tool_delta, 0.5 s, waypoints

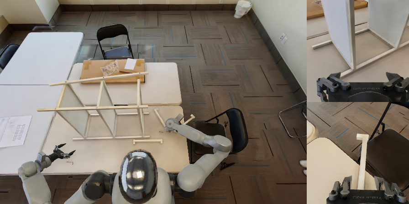R 265 1314 623, 42 82 38, 67 0 -74, 50. L -624 1238 391, 41 59 69, 86 -2 -50, 102. Camera 1387, 1 84 55, 100 -1 0

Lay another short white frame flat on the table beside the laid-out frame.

R511503509493500510499
